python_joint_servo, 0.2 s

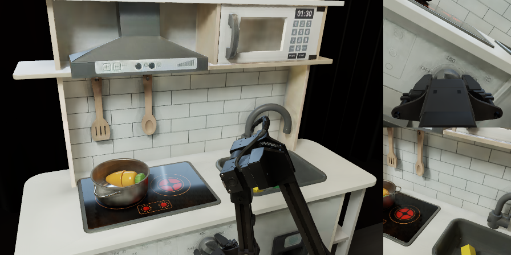R joints 48 28 72 -129 89 160, 233 78 -5, 99 -6 -14, 1 -89 46, 41. Camera -198 337 466, 83 -40 -39, -42 -91 3
arm.servo_j([0.843, 0.495, 1.259, -2.260, 1.549, 2.786])
arm.gripper.move(0.041)

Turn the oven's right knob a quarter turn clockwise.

arm.servo_j([0.843, 0.495, 1.259, -2.260, 1.549, 2.788])
arm.gripper.move(0.028)
